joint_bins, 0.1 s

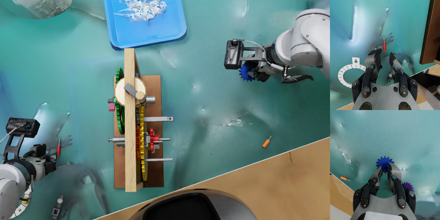R joints -38 -36 23 -77 -38 -38 50, 425 -302 49, 9 26 -96, 89 -45 -4, 13. L joints 47 -24 -16 -101 14 10 -34, 360 279 59, 30 -26 -92, -38 -92 14, 19. Camera 233 5 946, 17 -5 -98, -30 -96 0

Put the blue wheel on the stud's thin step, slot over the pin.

127 130 131 126 143 132 131 0 128 128 128 128 128 128 128 41
